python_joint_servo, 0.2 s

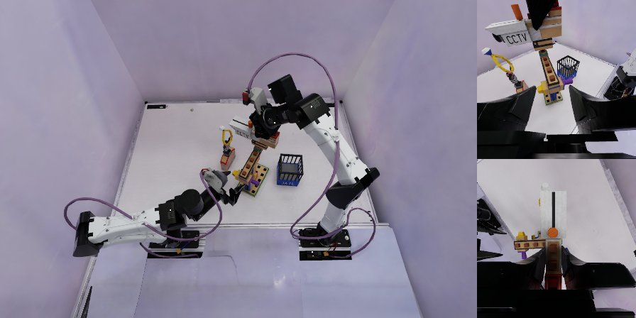R joints 36 101 125 -72 -16 -17, 310 -35 327, 36 60 -72, 86 -51 0, 31. L joints -76 39 27 11 -31 0, 155 51 252, 71 -70 -1, -70 -71 -1, 70. Camera -178 27 953, 51 1 -86, 0 -100 -2
right.servo_j([0.627, 1.770, 2.188, -1.249, -0.279, -0.293])
right.gripper.move(0.031)
left.servo_j([-1.320, 0.689, 0.478, 0.196, -0.541, -0.003])
left.gripper.move(0.070)

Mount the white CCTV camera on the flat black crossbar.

right.servo_j([0.616, 1.763, 2.233, -1.323, -0.306, -0.331])
right.gripper.move(0.000)
left.gripper.move(0.071)
